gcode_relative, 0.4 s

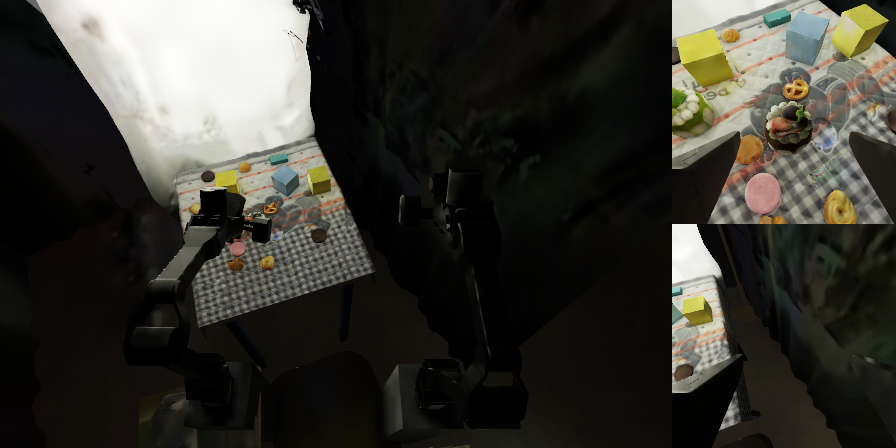R 357 -249 278, 77 0 -64, 0 -100 0, 86. L 411 221 114, 68 -16 -71, -21 -98 1, 86. Camera -140 -24 954, 54 0 -84, 1 -100 0

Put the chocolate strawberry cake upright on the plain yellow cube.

T2 G91 G1 X-1.9 Y-0.6 Z-7.0 A0.1 B-0.1 C0.3 S86.0
